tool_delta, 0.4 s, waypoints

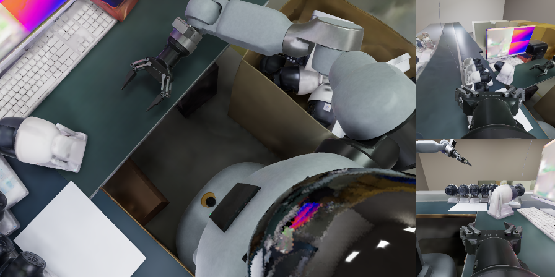R -197 966 285, -65 23 -72, -74 0 67, 90. L -425 694 -212, -38 57 73, 89 0 46, 102. Camera 1047, 0 98 18, 100 0 0

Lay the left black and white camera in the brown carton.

R526541570500500500499
